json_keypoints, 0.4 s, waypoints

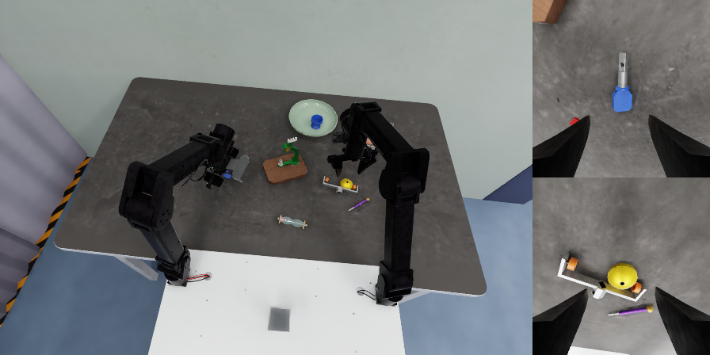R 378 -208 61, -23 -5 -97, 29 -96 -2, 74. L 350 221 63, 32 -2 -95, -88 37 -31, 61. Camera -181 40 911, 52 3 -86, 9 -100 1
{"right": {"points": [405.3, -202.2, 177.5, 364.3, -163.0, 61.7, 391.5, -253.3, 59.9]}, "left": {"points": [311.0, 222.9, 177.1, 313.8, 235.7, 51.0, 385.4, 205.7, 75.9]}}

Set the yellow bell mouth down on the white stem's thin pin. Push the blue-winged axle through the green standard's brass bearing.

{"right": {"points": [403.6, -202.3, 175.4, 359.5, -165.1, 60.1, 386.7, -255.5, 59.2]}, "left": {"points": [310.8, 222.6, 177.6, 312.6, 236.6, 51.5, 384.8, 205.7, 75.9]}}
